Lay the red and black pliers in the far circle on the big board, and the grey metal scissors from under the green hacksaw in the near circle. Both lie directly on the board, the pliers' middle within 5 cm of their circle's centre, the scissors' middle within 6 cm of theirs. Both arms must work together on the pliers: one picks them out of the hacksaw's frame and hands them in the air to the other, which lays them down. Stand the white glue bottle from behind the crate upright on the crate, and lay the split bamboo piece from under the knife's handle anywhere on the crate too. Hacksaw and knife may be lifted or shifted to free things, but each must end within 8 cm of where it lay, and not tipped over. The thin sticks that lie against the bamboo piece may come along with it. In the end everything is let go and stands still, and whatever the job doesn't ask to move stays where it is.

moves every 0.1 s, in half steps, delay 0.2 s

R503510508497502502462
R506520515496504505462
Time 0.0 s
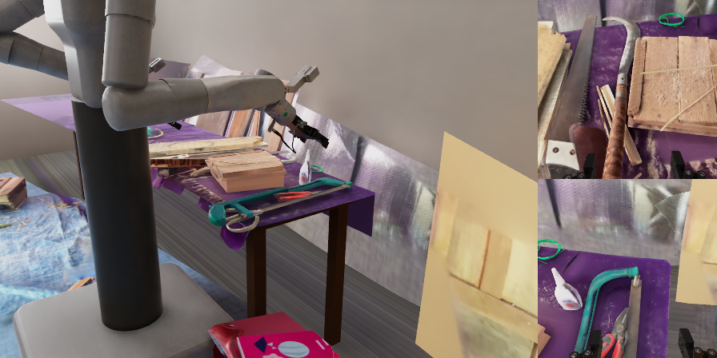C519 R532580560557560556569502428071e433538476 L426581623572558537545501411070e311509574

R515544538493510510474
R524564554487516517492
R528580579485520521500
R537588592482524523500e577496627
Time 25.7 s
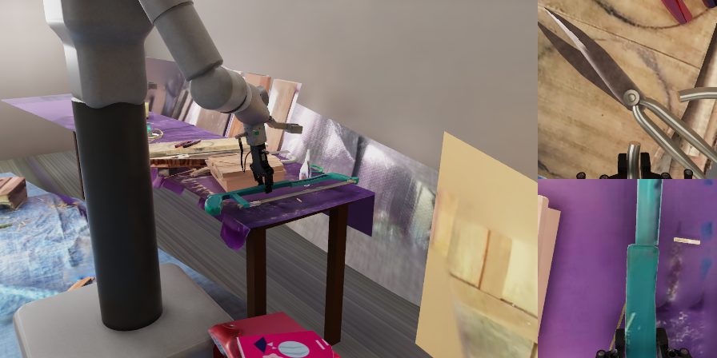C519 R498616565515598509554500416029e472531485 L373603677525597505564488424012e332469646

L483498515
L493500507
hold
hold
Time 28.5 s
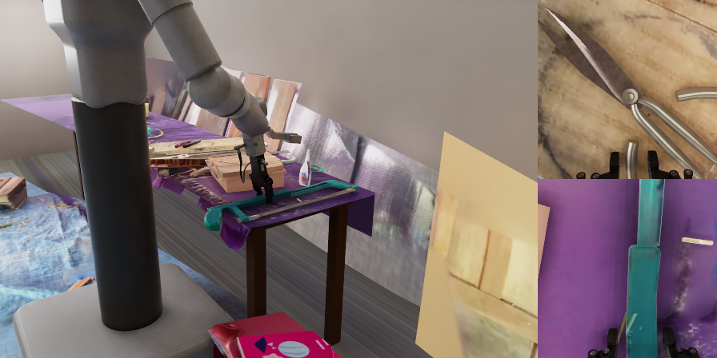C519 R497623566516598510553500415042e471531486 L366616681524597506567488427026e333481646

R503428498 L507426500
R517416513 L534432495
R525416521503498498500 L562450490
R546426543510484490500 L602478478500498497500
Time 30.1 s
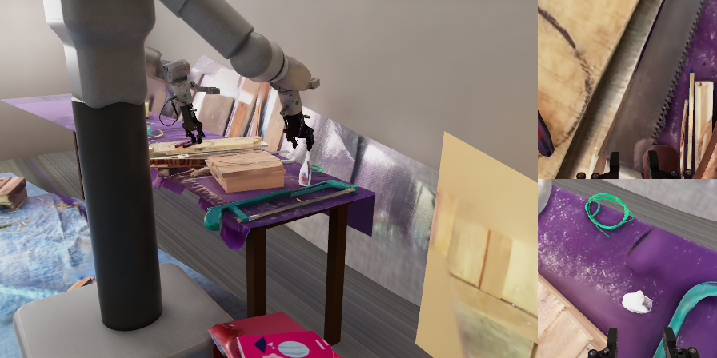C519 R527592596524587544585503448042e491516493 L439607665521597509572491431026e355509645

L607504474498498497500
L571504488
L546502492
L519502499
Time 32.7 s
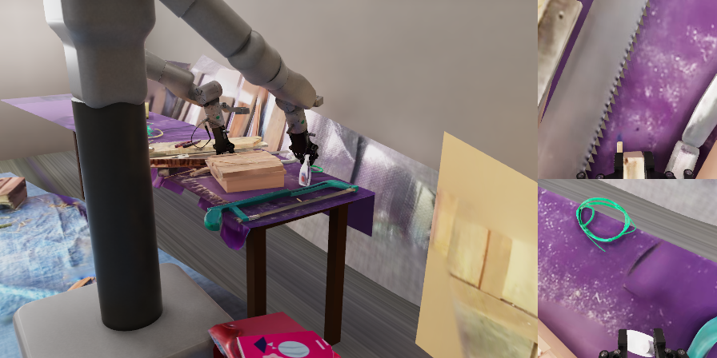C519 R531607604524586544586502449024e489517509 L464624658523597510574490433019e381523636

hold
L502500496
L502500496
hold
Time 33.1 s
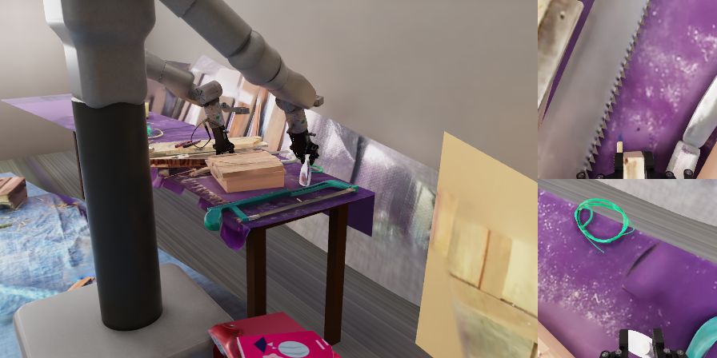C519 R532607604524586544586502449022e489517509 L464624658522597510574490433019e381523636

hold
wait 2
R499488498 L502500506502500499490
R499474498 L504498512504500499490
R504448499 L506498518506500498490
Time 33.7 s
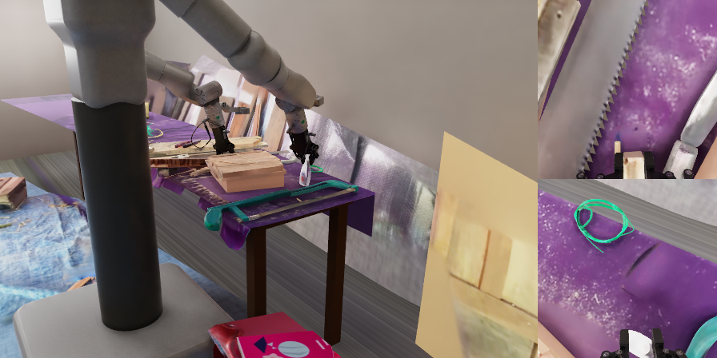C519 R531607604524587544586502448021e489516508 L464624658523597510574490433019e381523636

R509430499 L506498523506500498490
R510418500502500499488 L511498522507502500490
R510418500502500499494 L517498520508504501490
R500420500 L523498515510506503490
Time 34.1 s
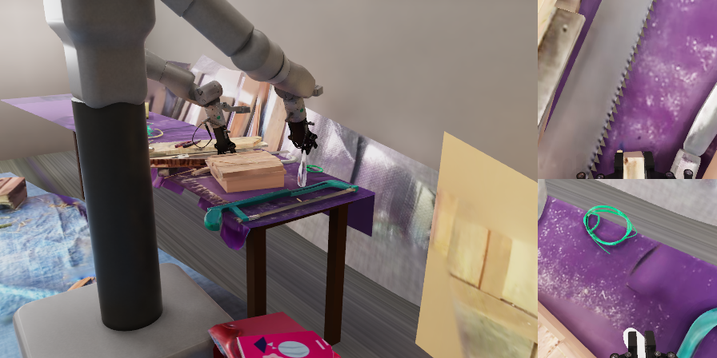C519 R530597604523587543586503448004e491515504 L466624661524596514573491433019e382523636

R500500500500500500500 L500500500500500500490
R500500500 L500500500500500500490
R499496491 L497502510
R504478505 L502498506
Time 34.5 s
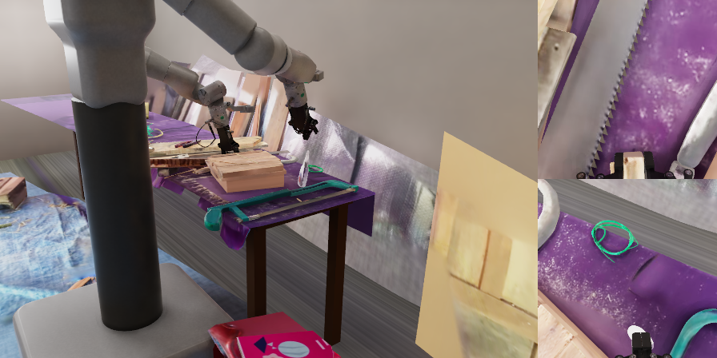C519 R530589604523587544586503448000e492514501 L468623662524596516572494431018e385523636

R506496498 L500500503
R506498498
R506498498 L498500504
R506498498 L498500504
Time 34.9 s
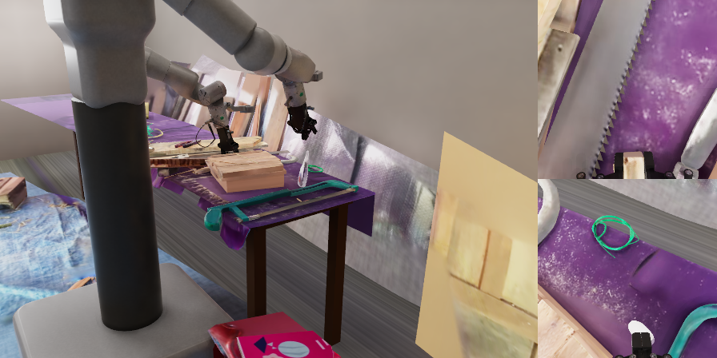C519 R529588604523587543586503448000e492514501 L468624662523596517572495431018e385523636

R504504492500502500536 L499500506
R503510483501502502536 L498500504
R500518476501504504528 L498500504
R499522471499504506509
R498524474502504506500
R501524477502504506500
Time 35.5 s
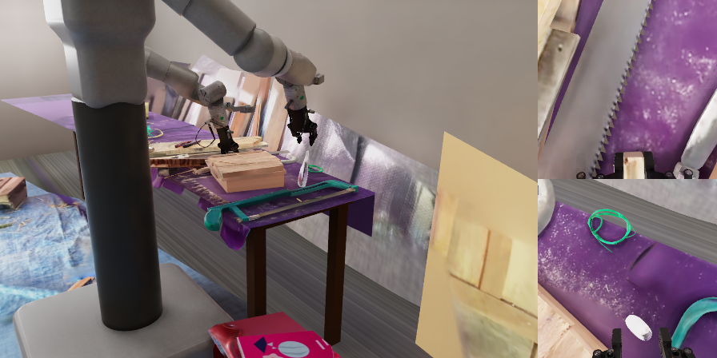C519 R529590601522588543585505447035e492515499 L468624662523596516572494431018e385523636

R504534485
R508540497500502503500
R504544509
R507542520
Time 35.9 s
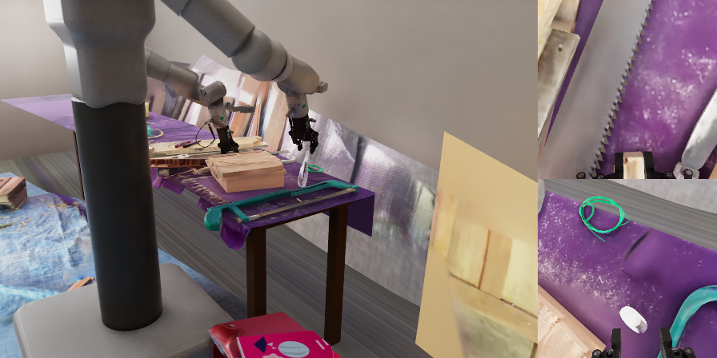C519 R530596597520588544583509445035e491516497 L468624662523596517572495431018e385523636

R506534523
R507526520
R503512515502500499465
R502502506502500499465
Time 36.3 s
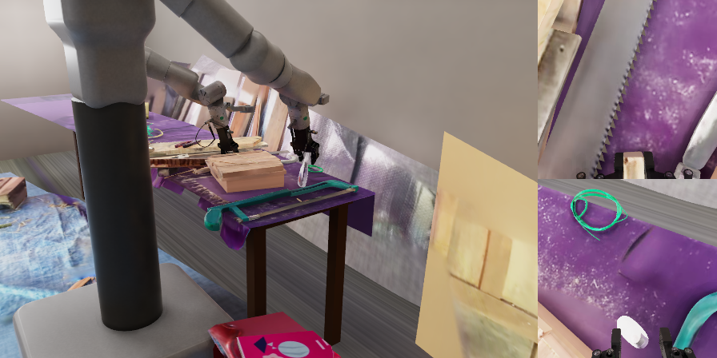C519 R531605600519588543583509445035e490516503 L468624662523596517572495431018e385523636

R500498503500500500477
R498498501500500500486
R501498502500500500486
R501500502500498500486
